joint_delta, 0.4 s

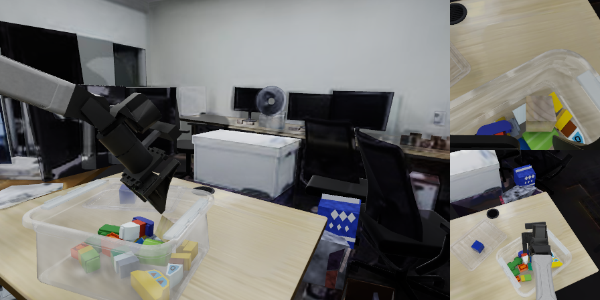R joints -18 105 82 -29 -5 -6, 433 -127 136, 61 -11 -79, -18 -98 0, 73. Camera 75 -589 401, 79 57 -23, 60 -80 3

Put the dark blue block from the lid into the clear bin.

R654509660396438430501
